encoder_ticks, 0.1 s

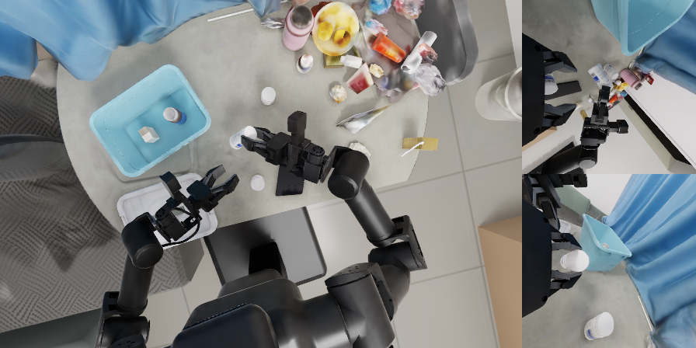R joints 16 -32 -3 -126 -78 49 -7, 384 -138 162, 61 65 -46, 27 -71 -65, 44. L joints 6 31 -24 -128 72 46 4, 302 -42 170, 33 -87 -36, -51 -48 71, 64. Camera 350 -144 1054, -9 1 -100, -33 -94 2
2225,1687,2013,619,1165,2605,1968,44,2116,2400,1775,597,2862,2576,2095,64

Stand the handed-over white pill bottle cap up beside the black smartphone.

2168,1646,2088,602,1276,2628,1939,0,2043,2417,1697,561,2777,2644,2124,64
